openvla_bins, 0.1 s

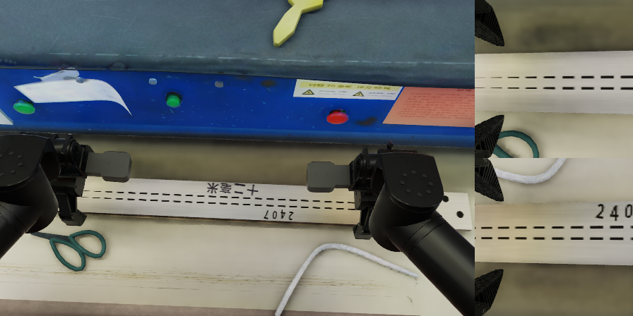R 245 105 974, 0 36 93, 5 -93 36, 94. L -313 80 983, 0 37 93, -5 93 -37, 95. Camera 950, 0 -37 -93

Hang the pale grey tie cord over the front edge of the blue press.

128 126 121 128 128 128 255 128 125 120 128 128 128 255
